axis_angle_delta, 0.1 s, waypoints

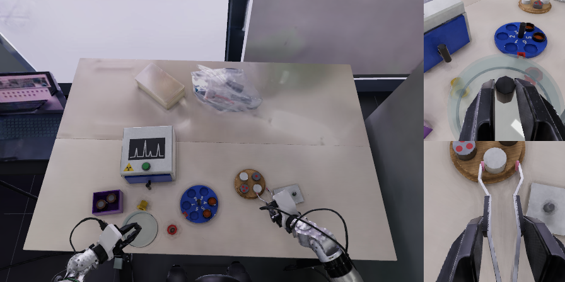R 285 -190 66, 56 29 -78, 45 -89 0, 32. L 206 238 115, 65 -64 -42, -69 -72 3, 17. Camera 78 15 985, 43 0 -90, 2 -100 0

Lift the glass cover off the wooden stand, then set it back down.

right position: 0.0 0.0 0.0; rotation: 0.90 -0.43 -0.13 0.4; gripper: 2.7
left position: -0.2 1.0 -2.5; rotation: 0.65 -0.37 -0.67 1.6; gripper: 0.0
